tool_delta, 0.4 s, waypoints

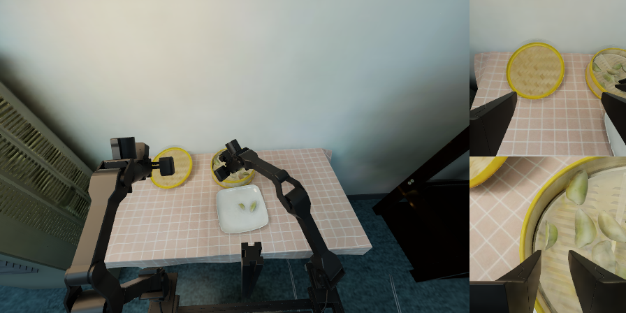R -71 761 582, -50 81 32, 69 14 71, 26. L -312 511 425, -4 66 75, 100 -2 6, 85. Camera 855, -2 74 67, 100 3 0

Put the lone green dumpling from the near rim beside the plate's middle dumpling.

R501499558500500500499 L500500500500500500500
